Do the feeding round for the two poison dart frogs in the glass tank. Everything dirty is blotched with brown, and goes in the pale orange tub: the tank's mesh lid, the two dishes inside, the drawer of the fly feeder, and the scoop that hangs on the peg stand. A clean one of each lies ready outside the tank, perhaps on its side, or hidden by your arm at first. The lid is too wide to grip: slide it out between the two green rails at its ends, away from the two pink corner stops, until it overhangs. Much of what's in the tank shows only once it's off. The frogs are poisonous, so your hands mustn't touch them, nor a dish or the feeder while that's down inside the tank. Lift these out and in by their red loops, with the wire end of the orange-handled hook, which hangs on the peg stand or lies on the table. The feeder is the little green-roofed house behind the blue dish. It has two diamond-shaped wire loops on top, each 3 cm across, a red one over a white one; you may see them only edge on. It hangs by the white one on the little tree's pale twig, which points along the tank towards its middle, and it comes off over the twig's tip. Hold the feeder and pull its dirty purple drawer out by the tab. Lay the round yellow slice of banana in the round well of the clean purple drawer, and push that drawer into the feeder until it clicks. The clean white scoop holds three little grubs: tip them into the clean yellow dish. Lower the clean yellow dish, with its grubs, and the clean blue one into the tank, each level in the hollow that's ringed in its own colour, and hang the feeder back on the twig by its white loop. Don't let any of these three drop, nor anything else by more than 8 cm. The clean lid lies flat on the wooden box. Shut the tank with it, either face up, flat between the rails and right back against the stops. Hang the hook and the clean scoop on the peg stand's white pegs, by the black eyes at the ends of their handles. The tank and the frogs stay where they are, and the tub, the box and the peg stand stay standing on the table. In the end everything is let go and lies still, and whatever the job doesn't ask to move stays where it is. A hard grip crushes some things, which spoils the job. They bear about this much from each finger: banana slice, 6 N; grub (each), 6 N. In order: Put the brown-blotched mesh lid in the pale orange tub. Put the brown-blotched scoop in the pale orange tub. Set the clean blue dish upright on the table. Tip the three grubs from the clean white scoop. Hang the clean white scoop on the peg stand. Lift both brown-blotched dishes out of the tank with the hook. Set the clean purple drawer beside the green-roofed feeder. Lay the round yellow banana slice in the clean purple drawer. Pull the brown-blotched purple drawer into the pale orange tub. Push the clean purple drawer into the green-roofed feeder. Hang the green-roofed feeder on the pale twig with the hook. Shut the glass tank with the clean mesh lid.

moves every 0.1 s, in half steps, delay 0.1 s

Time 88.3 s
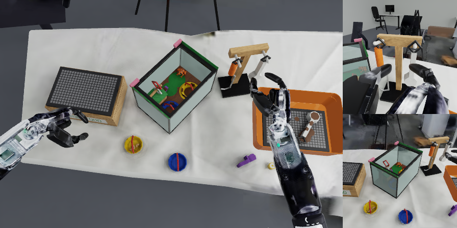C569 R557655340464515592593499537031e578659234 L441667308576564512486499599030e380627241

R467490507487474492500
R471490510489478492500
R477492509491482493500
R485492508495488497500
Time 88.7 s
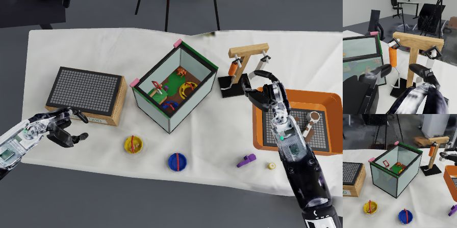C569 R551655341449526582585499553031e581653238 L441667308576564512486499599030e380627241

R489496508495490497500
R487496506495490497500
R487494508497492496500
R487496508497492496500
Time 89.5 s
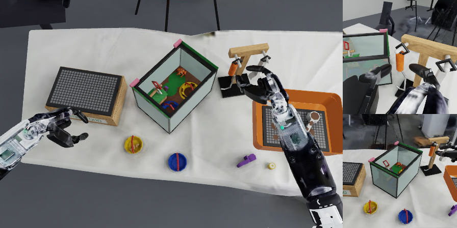C569 R546654343440533573577500563031e582649243 L441667308576564512486499599030e380627241

hold
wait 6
R492504511
R484508518
R481508519
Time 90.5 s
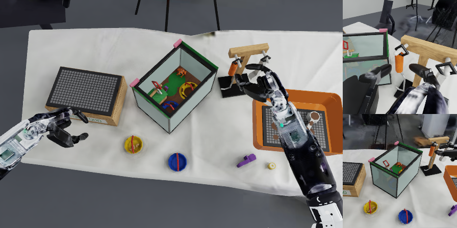C569 R546654344440534573577499564031e582648245 L441667308576564512486499599030e380627241

R484506516
R486506512
R487506510
R489504510
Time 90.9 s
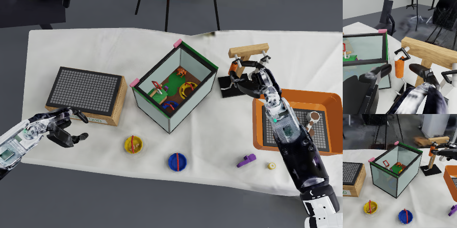C569 R543656347440534573577499564031e579648248 L441667308576564512486499599030e380627241

R491504509
R489504508
R491504507
R493502505
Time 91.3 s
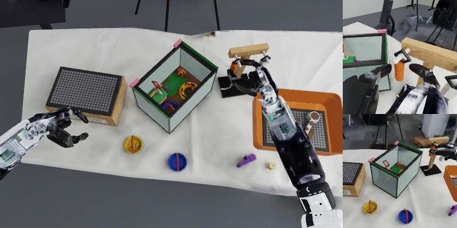C569 R542656349440534573577499564031e578648249 L441667308576564512486499599030e380627241

R496502503
R496502501500500502466
R496502501500500502466
R498500500500500502490
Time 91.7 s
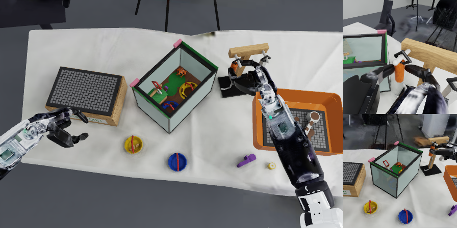C569 R541656350440534573577499564015e578648250 L441667308576564512486499599030e380627241

R498502500500500500490
R498502500500500500490
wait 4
R500494498
R500488498
R502490500
R504494499
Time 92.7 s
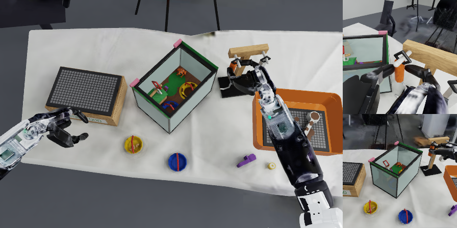C569 R540656349440534572577499564015e578648250 L441667308576564512486499599030e380627241

R506492487
R508490473
R511496478
R509496480
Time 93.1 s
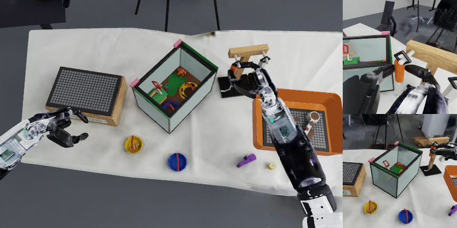C569 R541655346440534572576499564015e579649247 L441667308576564512486499599030e380627241

R509494478
R511496478
R510498486
R509498491
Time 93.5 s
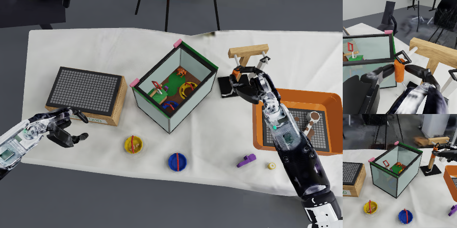C569 R541654343439534572576499564015e581649244 L441667308576564512486499599030e380627241

R506496489
R506496489
R508498489
R508498489
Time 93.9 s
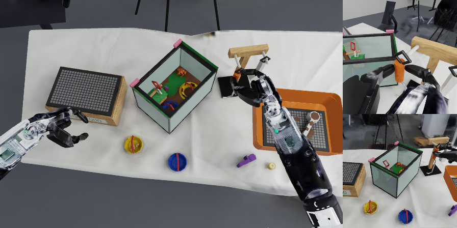C569 R542653340440534572576499564015e582650242 L441667308576564512486499599030e380627241

R506498489
R505498493e511490494
R506498497e510490497
R504498499
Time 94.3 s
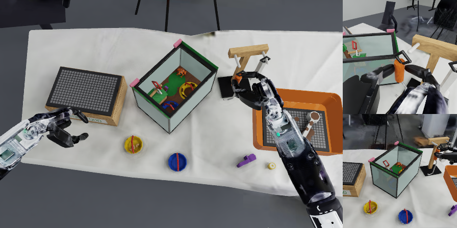C569 R542654339440534572577500564015e583649241 L441667308576564512486499599030e380627241

R502496502
R502496502
R502496500
hold
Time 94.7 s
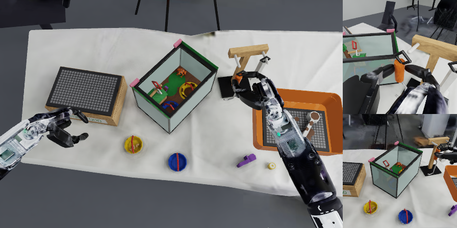C569 R542653339440534572577499564015e584649241 L441667308576564512486499599030e380627241

hold
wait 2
R493482497
R485462492
R470434490502496500490
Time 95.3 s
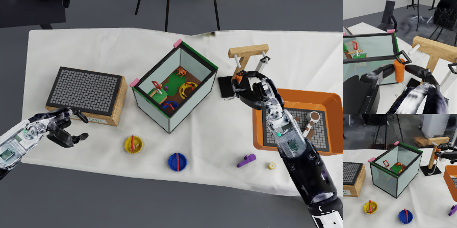C569 R542651338440534572577499564015e584648241 L441667308576564512486499599030e380627241

R462418489502494498490
R451410497503492495490
R444410504503490495490
R434418518503484495490e493440560
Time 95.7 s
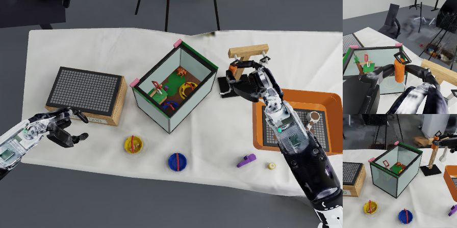C569 R534636337439536571575497566015e584644246 L441667308576564512486499599030e380627241

R423428527503480493490e486430569
R440450531504484489490
R451472525503486493490
R461488522501490496490
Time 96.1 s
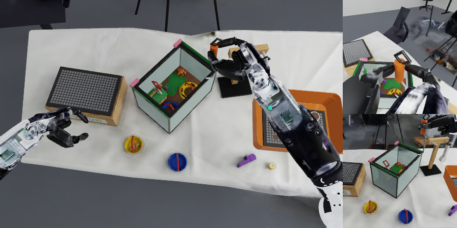C569 R522625342433538564566493575015e581633257 L441667308576564512486499599030e380627241

R466490517502492498490
R471492512502492498490e491468520
R483496507e500470512
R491494507
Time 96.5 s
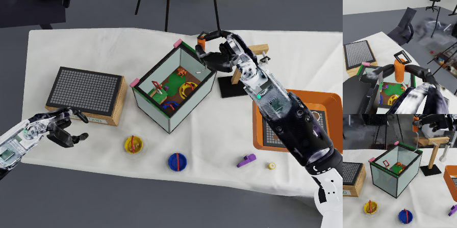C569 R515623345430538560562491578015e578629262 L441667308576564512486499599030e380627241

R489498508500498498490
R485500506500496498490
R485498506
R486500504500496500490e497478508
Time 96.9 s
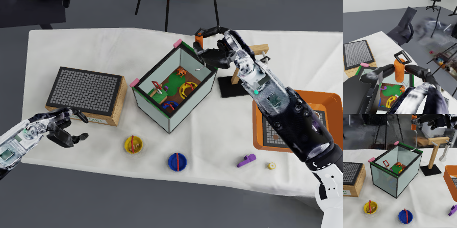C569 R514623346430539560561490579015e577626263 L441667308576564512486499599030e380627241

R486500504500494500490e499474508
R493496507
R494498503
R494500501
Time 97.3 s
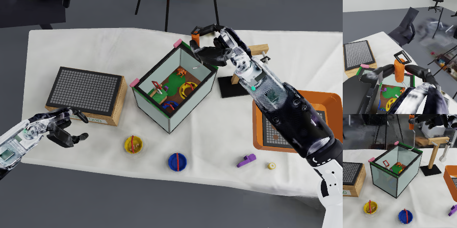C569 R512623347429539558559489580015e577623264 L441667308576564512486499599030e380627241

R496502499
R496500499
R496500499
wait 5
R502524502498496498490
R506546501494494499490
R512566502494496499490
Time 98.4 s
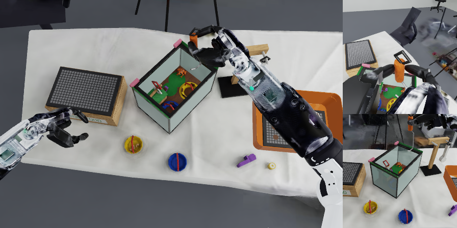C569 R511624347428540556557489581015e577623265 L441667308576564512486499599031e380627241

R512576502
R512576502
R511574504
R511576504498502502490
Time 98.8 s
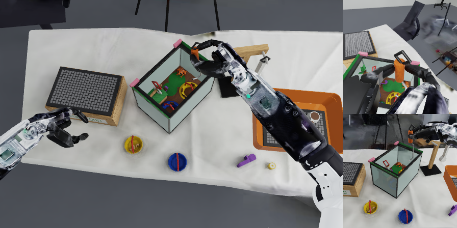C569 R513639348427541554556491583015e577629263 L441667308576564512486499599031e380627241

R508558501
R508550499
R508546501498500502490
R495534497494500513490
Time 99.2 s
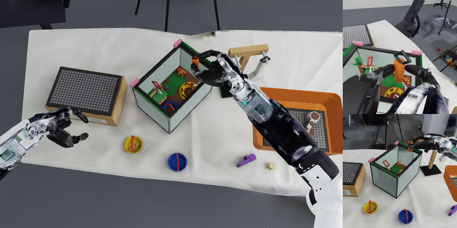C569 R515650348426540554556492582015e576633262 L441667308576564512486499599031e380627241

R481512493491502522490
R485488494494502515490
R498474498
R506462501
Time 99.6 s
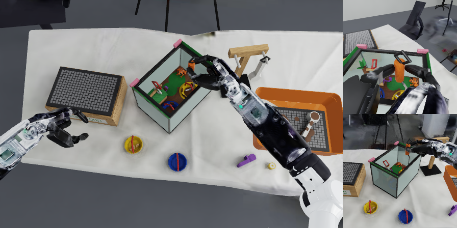C569 R512651347423535553557501582015e574636262 L441667308576564512486499599031e380627241

R508454503
R507442503
R505430503
R504424501
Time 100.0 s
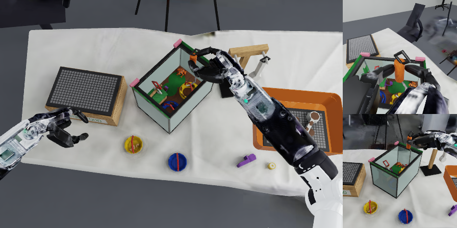C569 R512641347423536553557502582015e576633262 L441667308576564512486499599031e380627241

R504424501
R504424501
R502422502
R502422502e505450507
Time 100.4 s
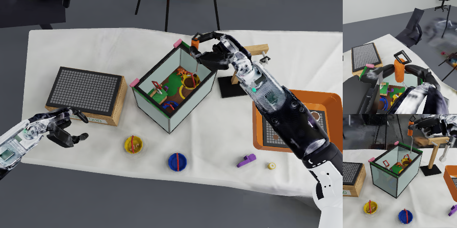C569 R512627347423536553557502582015e577626264 L441667308576564512486499599031e380627241

R504422501e505446507
R507436503
R504448501
R504472501
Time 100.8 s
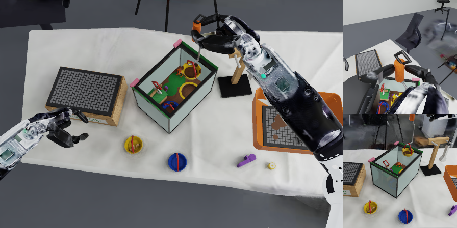C569 R512614347423535552557501582015e577618265 L441667308576564512486499599031e380627241

R504486501
R504498501
R504498501
R504498501
R504498501
R504498501
hold
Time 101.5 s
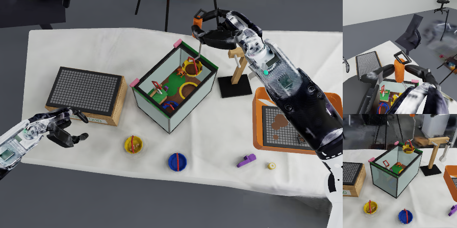C569 R513611348423535553557501582015e577617266 L441667308576564512486499599031e380627241

hold
hold
hold
R523498489
R543498478
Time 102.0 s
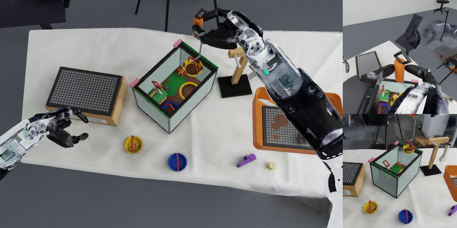C569 R513611347423535553557501582015e578617265 L441667308576564512486499599031e380627241

R563506475500498500490
R569512472
R571512474
R569516476e541482452
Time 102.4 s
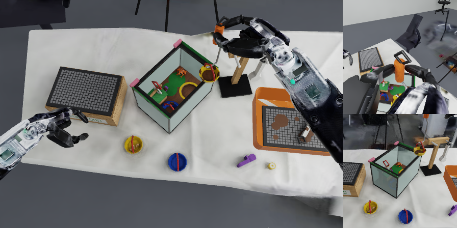C569 R525611342422535552555501583015e586616257 L441667308576564512486499599031e380627241

R569520476498500500490e537482452
R572524477
R544518485
R543522488500500500490
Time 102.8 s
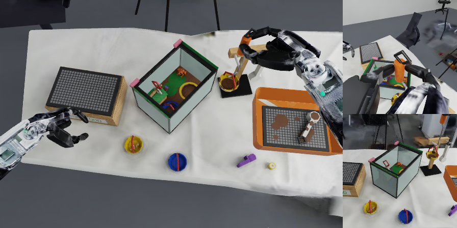C569 R538614337422535551555501583015e592613249 L441667308576564512486499599031e380627241

R554526482
R570532482
R545520489
R543524492498500500490
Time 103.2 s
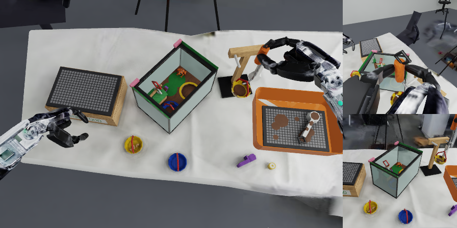C569 R548618334421534551554501584015e596613243 L441667308576564512486499599031e380627241

R555530488
R569538486
R543526490
R541528492498500500490
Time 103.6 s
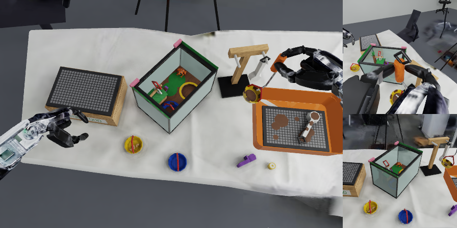C569 R558623332420534550554501584015e598613238 L441667308576564512486499599031e380627241

R553534488
R567544488
R541530492
R538532495500500500490
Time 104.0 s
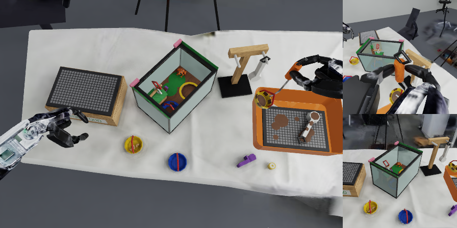C569 R568628330420533550553501585015e599614236 L441667308576564512486499599031e380627241

R549540493
R559552491498498500490
R533534493
R512546498
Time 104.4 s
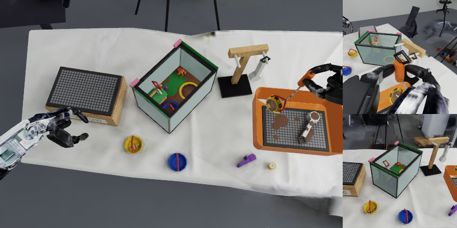C569 R578635329419533549552500585015e599616235 L441667308576564512486499599031e380627241

R502566500
R500560498
R498544498
R500540500
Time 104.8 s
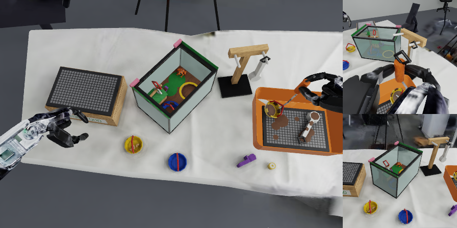C569 R579644329419533549552501585015e598620236 L441667308576564512486499599031e380627241

R502544502
R507542503
R522528509
R535514515
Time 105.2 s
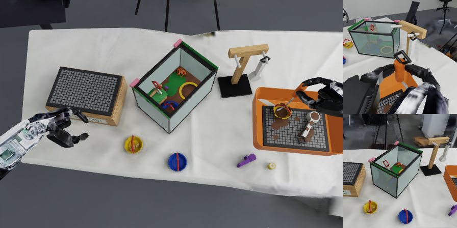C569 R581651329419533549552501585015e596623239 L441667308576564512486499599031e380627241

R539502521
R535500521
R518482514
R501464508
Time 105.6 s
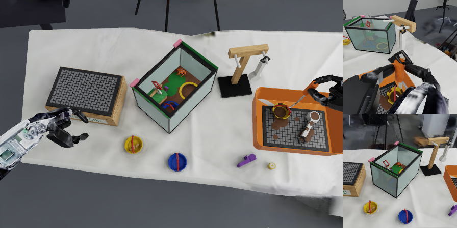C569 R589651332419534549552501585015e594624244 L441667308576564512486499599031e380627241

R498444502
R498434500
R498442500
R500456500
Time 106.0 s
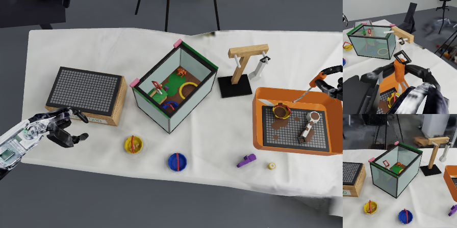C569 R589641333419533549552502585015e595620243 L441667308576564512486499599031e380627241

R500478500
R500492500
hold
hold
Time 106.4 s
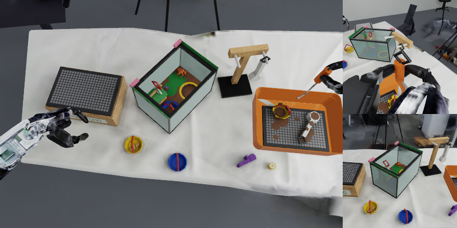C569 R589637333419533549552501585015e596618243 L441667308576564512486499599031e380627241

R476496501
R452492503498498500490
R437494499
R433494498
R435494495500496500490
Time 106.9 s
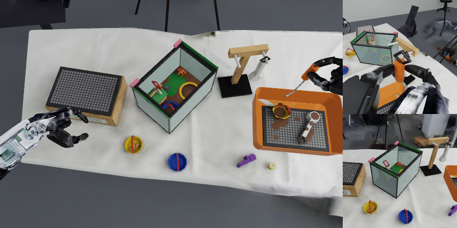C569 R579634334419533548551502586015e596617241 L441667308576564512486499599031e380627241

R435494497
R433494498
R431492498
R431492498
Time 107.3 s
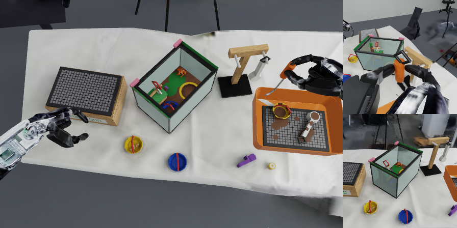C569 R565632333418533547550501586015e597617240 L441667308576564512486499599031e380627241

R429490498498496500490
R425490499
R425490499
R423490499
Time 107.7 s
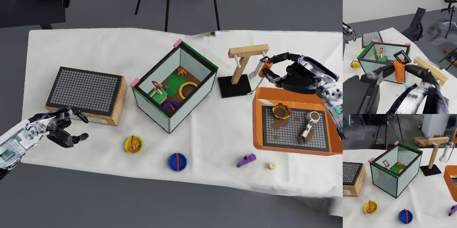C569 R551630333418534546550502587015e596617242 L441667308576564512486499599031e380627241

R425488499
R425488499500496500490
R423490499
R423490499
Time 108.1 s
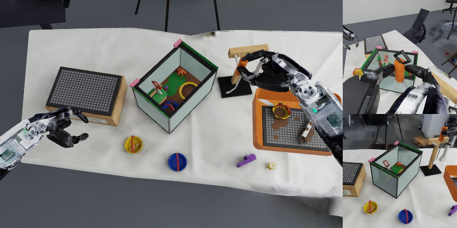C569 R537627333418534546549502587015e594618246 L441667308576564512486499599031e380627241

R423490497500496502490
R423490497
R423490497
R423490497500496500490
